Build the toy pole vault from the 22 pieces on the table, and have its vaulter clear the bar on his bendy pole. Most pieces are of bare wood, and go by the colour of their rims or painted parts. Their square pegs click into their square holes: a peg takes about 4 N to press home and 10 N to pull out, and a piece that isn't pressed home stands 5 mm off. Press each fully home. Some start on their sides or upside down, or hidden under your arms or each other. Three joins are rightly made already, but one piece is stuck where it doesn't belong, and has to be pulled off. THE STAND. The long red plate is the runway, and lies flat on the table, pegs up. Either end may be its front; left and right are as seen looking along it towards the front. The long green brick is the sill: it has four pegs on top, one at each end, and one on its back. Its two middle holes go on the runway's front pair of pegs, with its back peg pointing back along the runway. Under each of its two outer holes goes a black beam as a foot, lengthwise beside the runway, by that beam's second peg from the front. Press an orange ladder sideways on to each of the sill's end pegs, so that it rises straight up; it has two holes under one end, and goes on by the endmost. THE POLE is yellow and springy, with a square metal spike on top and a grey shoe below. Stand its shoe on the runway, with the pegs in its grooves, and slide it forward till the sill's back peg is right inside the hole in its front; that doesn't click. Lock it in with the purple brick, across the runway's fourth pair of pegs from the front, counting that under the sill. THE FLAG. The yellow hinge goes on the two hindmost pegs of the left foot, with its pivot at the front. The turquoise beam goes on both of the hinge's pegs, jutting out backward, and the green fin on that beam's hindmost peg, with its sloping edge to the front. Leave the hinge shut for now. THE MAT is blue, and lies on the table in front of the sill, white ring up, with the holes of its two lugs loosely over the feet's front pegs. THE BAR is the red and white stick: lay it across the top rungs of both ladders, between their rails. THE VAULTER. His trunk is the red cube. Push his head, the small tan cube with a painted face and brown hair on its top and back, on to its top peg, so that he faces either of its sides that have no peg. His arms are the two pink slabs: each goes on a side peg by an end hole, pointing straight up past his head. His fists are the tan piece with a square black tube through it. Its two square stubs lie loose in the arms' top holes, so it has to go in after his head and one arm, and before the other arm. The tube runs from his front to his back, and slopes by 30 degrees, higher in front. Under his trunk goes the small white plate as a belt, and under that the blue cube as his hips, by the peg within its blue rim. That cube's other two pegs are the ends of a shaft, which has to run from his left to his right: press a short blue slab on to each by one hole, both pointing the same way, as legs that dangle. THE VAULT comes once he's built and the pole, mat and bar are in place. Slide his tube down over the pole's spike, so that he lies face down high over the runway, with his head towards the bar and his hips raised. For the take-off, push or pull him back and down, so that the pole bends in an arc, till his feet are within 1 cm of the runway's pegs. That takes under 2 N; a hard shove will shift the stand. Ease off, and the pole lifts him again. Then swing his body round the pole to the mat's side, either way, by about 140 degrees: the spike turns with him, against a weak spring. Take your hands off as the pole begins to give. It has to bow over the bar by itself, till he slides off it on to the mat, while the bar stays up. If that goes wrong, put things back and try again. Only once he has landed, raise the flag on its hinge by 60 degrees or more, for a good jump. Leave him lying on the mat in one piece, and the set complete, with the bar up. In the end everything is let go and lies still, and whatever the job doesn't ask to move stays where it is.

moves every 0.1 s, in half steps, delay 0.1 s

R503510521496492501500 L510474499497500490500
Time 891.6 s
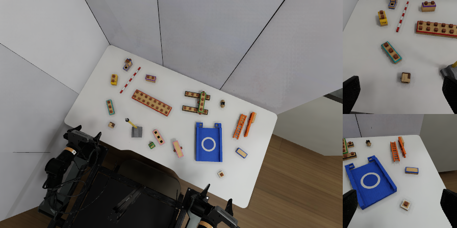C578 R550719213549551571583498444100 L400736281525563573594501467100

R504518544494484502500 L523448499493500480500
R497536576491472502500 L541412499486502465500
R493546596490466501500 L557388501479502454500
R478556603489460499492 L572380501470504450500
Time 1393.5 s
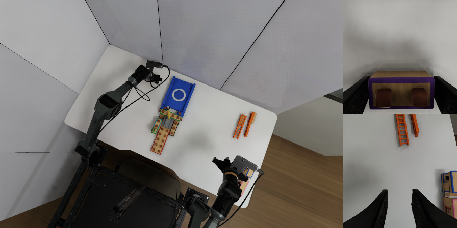C578 R567732246528586544585500447028 L468787371508596525597499474068

L498504501499498498460
L500504500500498500460
L499504498500498500460
L499504498
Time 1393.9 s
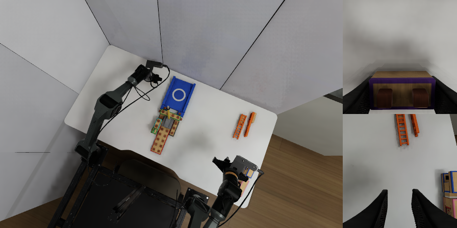C578 R567732246528586544585500447028 L468787372508596526597499474063

L500504497
L500504497
L499504496
L499504496
L499504496
L497504497
L497504497
L497504497
L499506496
L499504496
L497504497
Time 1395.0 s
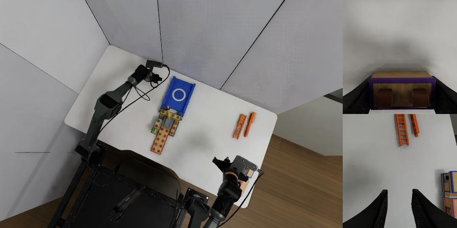C578 R567732246528586544585500447028 L468787372508596526597499475063

L497504497
L497504497
L497504497
L497504497
L499504496
L499504496
L499504498
L497504497
L497504497
L497504497
L497504497
L497504497
L497504497
L499486498
L499466498
L495444491500502500490
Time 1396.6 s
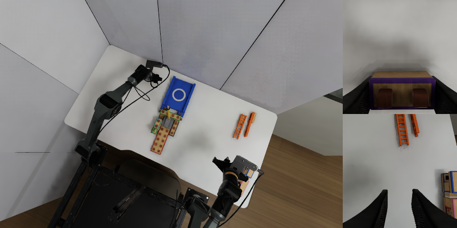C578 R567732246528586544585500447028 L468787372508596526597499475063

L494420487500504500490
L491390471502512499490
L483376449500518500490
L476376426497524500490
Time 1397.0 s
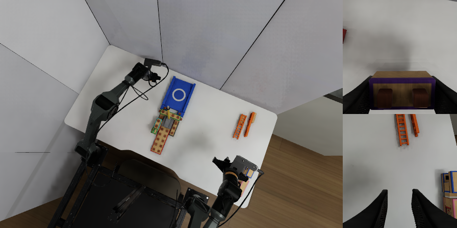C578 R567732246528586544585500447028 L466776369507596526596500473063

L475380413497528500490
L478390398496532498490
L480398388496534498490
L482410378496538498490
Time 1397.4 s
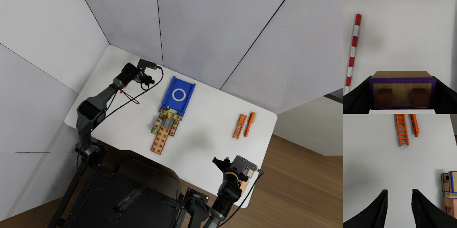C578 R567732246528586544585500447028 L460757355510597523591500460063

L483420370497542500490
L485434363497546500490
L486444359496548498490
L491460355496554498490
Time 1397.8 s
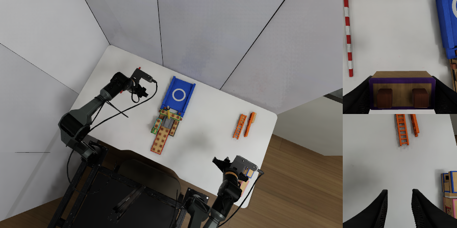C578 R567732246528586544585500447028 L455744335515597519580500440063

L494470352496558498490
L507484349497568497490
L517494348497574497490
L542506356499578496490
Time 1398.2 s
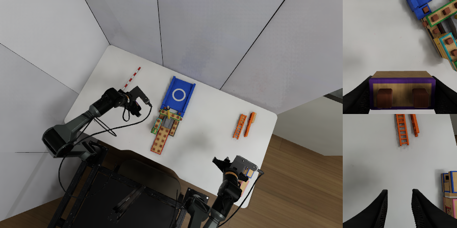C578 R567732246528586544585500447028 L453741311520597512557498418063

L563514364500580494490
L587522383501576492490
L603528396501572492490
L613538408501562492490
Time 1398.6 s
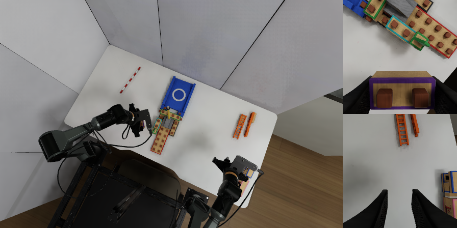C578 R567732246528586544585500447028 L462744289524597501516498401063

L621544414500556494490
L624546420501548492490
L623548423501542492490
L618558422501536492490
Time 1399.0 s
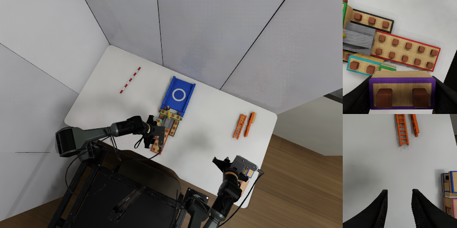C578 R567732246528586544585500447028 L478754276524597494485498401063

L612564422501532492490
L605574423499528493490
L598582424499526493490
L581584435500520494490
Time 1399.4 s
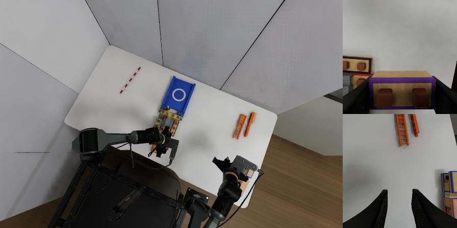C578 R567732246528586544585500447028 L494768264523597490468498405063

L568584444500516494490
L545566464498510494490
L531548478498506494490
L524532488498502494490
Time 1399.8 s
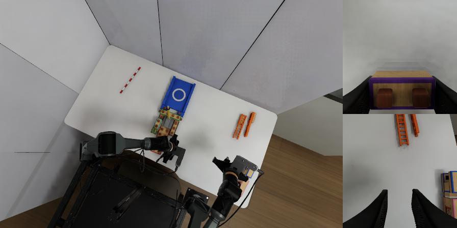C578 R567732246528586544585500447028 L502783257522597489460499408063

L519528492
L516516491
L512506490
L509500489
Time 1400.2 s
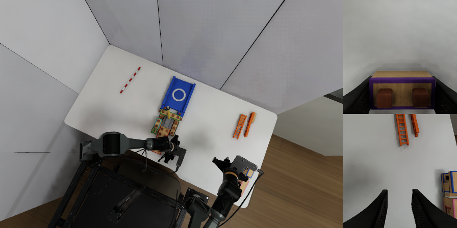C578 R567732246528586544585500447028 L503787257524597489460499408063

L508500491
L508500491
L508500491
L508500491
L508500491
L506500492
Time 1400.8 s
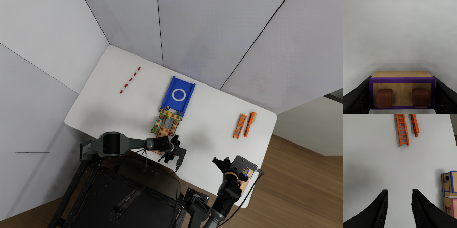C578 R567732246528586544585500447028 L504787257524596489460499408063

L506500492
L505500493
L503500495
L502500496
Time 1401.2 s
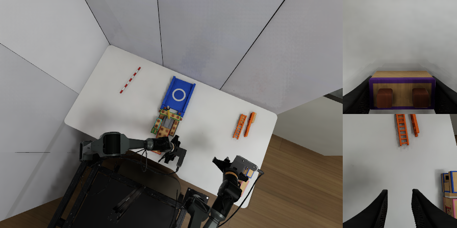C578 R567732246528586544585500447028 L504787256525596488460499408063

L502500496
L503500497
L503500497
L502500496
L502500496
L502500496
L502500496
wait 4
L498500501500500500515
L498500501500500500515
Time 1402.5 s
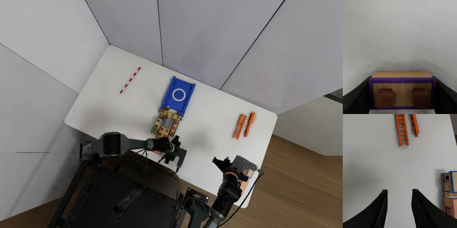C578 R567732246528586544585500447028 L504787256525596488460499408064

L498500501500500500512
hold
L500496503
L501496504
L501496504
L501496504
L500498503
L500496503
L500496503
L500498503
L500498503
L500496503
L500496503
L500498503
L500498503
L500496503
L500496503
L501498504
L500498503
L500496503
L500496503
L500498503
L500498503
L500496503
L500496503
L500498503
L500496503
L500496503
L500498503
L500496503
L495478504
L488458505
L482436507
